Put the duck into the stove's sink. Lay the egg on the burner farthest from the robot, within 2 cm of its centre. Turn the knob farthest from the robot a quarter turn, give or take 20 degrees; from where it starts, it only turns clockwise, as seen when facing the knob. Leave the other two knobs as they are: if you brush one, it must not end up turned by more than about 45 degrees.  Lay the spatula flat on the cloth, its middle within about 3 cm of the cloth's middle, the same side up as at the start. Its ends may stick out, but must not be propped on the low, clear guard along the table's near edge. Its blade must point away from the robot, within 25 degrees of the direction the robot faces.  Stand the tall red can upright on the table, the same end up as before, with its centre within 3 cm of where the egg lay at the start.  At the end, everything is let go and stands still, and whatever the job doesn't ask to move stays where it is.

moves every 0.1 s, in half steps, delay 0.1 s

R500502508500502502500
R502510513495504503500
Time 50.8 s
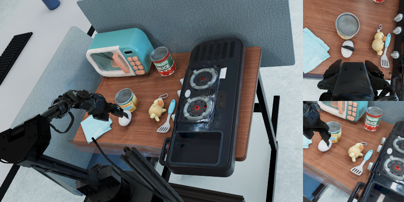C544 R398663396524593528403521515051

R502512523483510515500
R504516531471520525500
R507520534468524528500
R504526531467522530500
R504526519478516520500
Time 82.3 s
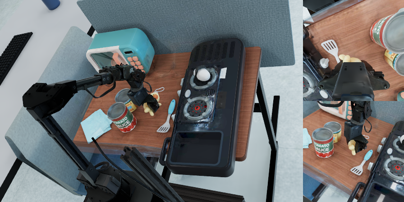C544 R424672402495600498577503436031

R527464444500536500500
R544466421500554500500
R549476406498568502500
R555486401498570502500
R555494401500570500500
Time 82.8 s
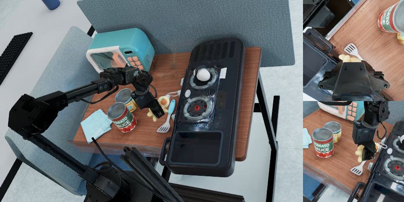C544 R436663385496600502537503407031

R555506401500572500500
R556514401500572498500
R547536416500562500500
R536552430499550504500
R514564462499530506500
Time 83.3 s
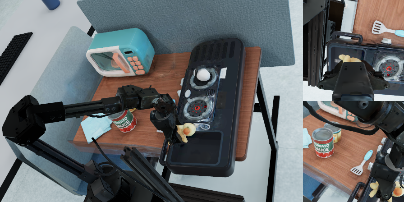C544 R449667362498600504481504402031

R498574487501514506500
R492560498501504504500
R494544499
R496526499
R494518501
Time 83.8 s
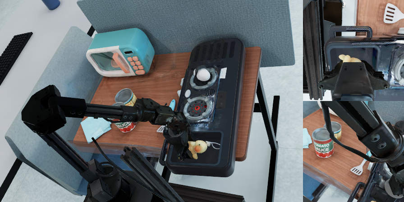C544 R451678360497600503475502403031

R494512501500500502520
R494510501500500502520
R496508501502500502512
R496508501
R496510499
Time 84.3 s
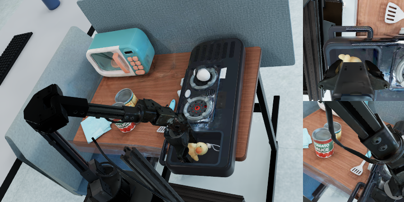C544 R450679360497600503475502403050

R496510501
R496506499
hold
hold
hold
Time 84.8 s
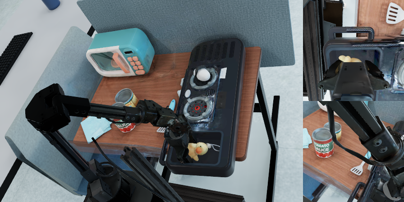C544 R450680360497600503474502403050

R504484501500498498500
R510470502499498494500
R504448509501504496500
R493432515502510498500
R485432532505540493500
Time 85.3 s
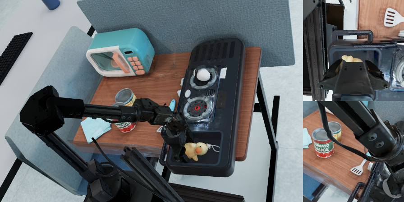C544 R448674360495600503471501404050

R476438546508568491500
R460458549505580493500
R446478544501586496500
R447490549501586494500
R453494552502588490500
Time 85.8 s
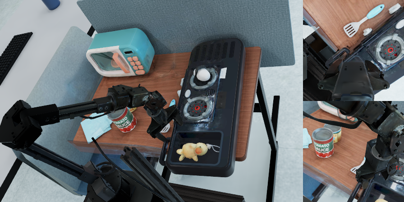C544 R439665374505600508410508457050

R458506555498586487500
R460518557496586487500
R468532547498568491500
R479548533497548493500
R491540513495526495500
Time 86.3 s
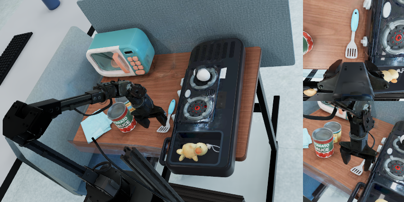C544 R429672385514599498406514530050

R494528499494504499500
R501514496
hold
hold
hold
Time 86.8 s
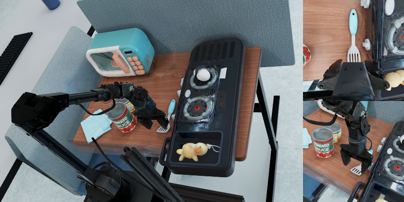C544 R429675386514599496406514532050

hold
hold
hold
hold
R502506498
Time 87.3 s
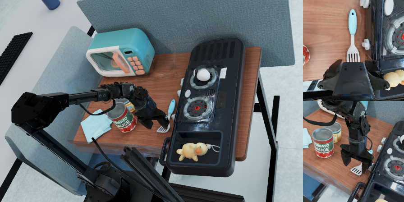C544 R429675386515599496406515532050

R505512497500502500500
R507526497502502498500
R505538497
R503532495
R502522492
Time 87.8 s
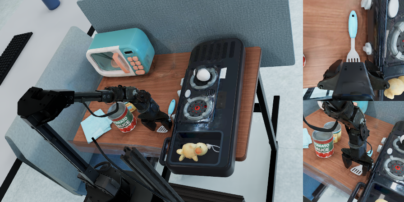C544 R430681387516599498406516531050

R501510494
R503506495
R503502495
R503500496
R503500496
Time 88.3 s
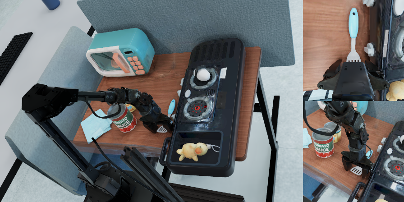C544 R430683386516599498406516531050

R503500496
hold
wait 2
R500500500500500498494
R500502500500500498494
R498502500500500500488
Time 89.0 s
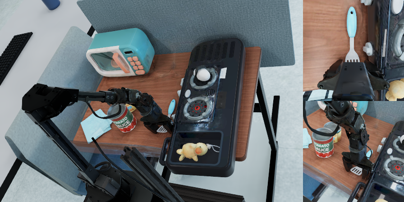C544 R431683386517599497407517532045

R500500500500500500488
R498500500500500500488
R500500502502500500488
R501490504502500498494
R502480509504500499494
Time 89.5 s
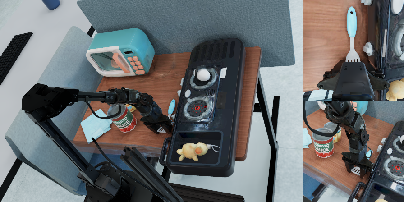C544 R431683386517599498407517532035

R501462506504500501494
R501446504502500500504
R499452504
R503464507
R501478504
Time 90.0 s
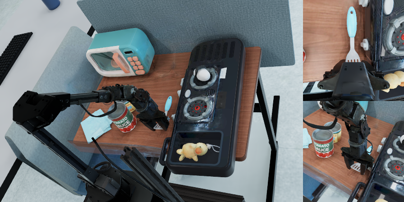C544 R430676385517599496406517531035

R501488504
R499494504
R499494504
R499492504
R502494502
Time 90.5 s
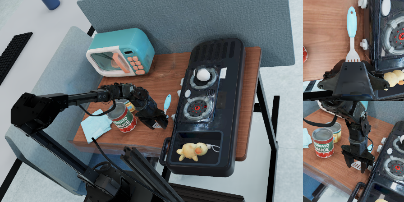C544 R430674385517599497406517531035

hold
hold
hold
R496490501500498500500
R493484503500496500500
R485460511502480498500
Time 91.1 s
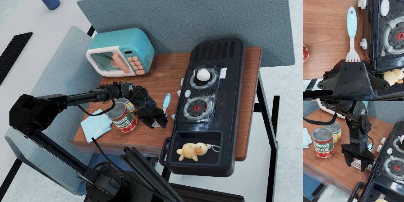C544 R430672385517599497406517531035

R476442516502464498500
R462438529502438498500
R448444536502420498500
R439456541502412498500
R437466540502408500500
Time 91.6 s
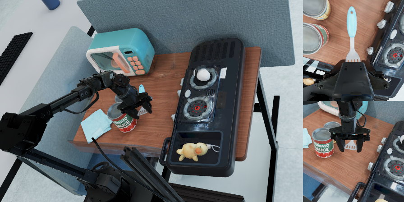C544 R420659392516598507405517474035

R437476540500406500500
R437480540500408498500
R435494538498408500500
R435504538496406501500
R435508540498406500500
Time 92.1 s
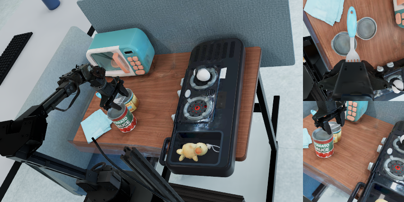C544 R405654401505598517460518410035

R434512542500406500500
R434514542500408500500
R434518542500410500500
R433526542500408500500
R433534540498410500500
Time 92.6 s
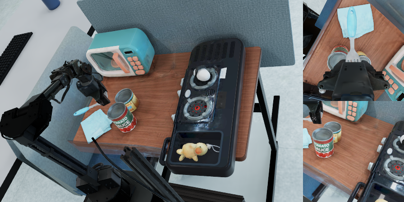C544 R389656410491599514544517412035

R433546540498412500500
R433552540500414500500
R438568533500428500500
R445576528500440500500
R460576516498460498500
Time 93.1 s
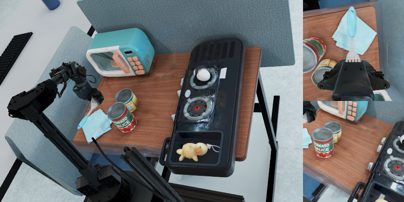C544 R375668419484599504592517464035

R473570511498480498500
R485554505498492500500
R489542502
R494526501
R492516498
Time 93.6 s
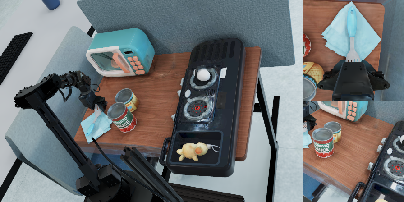C544 R372679421484599502594516471035

R494512501502498500516
R494512501502498500516
R494510499500498500511
R496510497
R495512497
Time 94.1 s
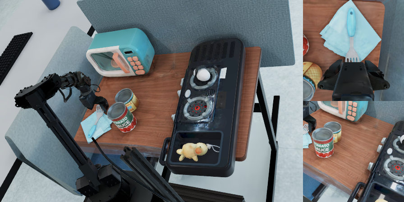C544 R371679422483599503594517472050

R495512497
R496508497
R498504500
R500500500
R508484502500502498500
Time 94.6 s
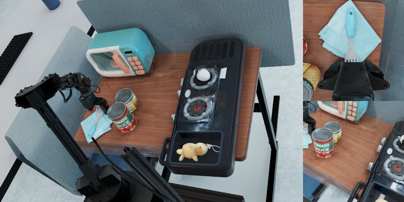C544 R371680422483599503595517472050

R514468503503504496500
R518434489500500492500
R518402479496500487500
R525388478499500484500
R529392475500500482500
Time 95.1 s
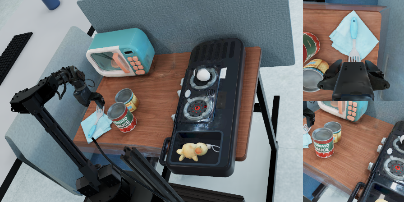C544 R374665418490599499595510472050

R522430482501500486500
R512464490504502493500
R509486494499502494500
R507490497
R507494497
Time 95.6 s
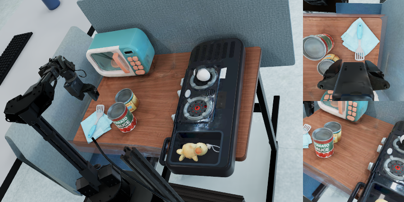C544 R376657415495600499596504471050

R505492497
R506494499
R506494499
R504494499
R502494498
hold
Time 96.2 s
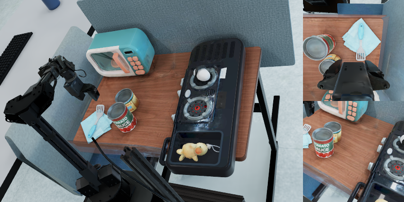C544 R377656415497600498596503471050

hold
hold
hold
hold
hold
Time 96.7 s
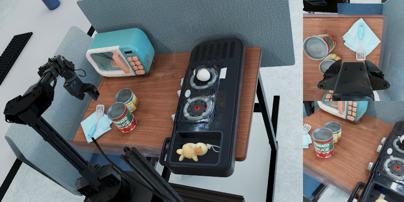C544 R377656415497600498596503471050

hold
hold
hold
hold
hold
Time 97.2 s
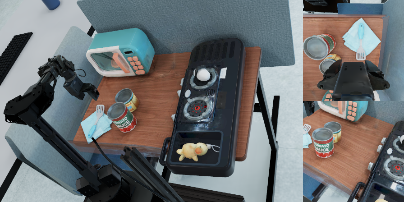C544 R377656415497600499596503471050

hold
hold
hold
hold
hold
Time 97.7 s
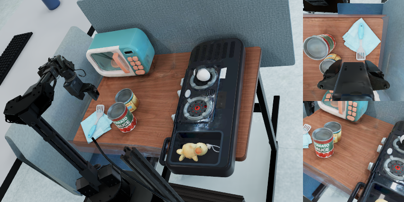C544 R377656415497600499596503471050

done
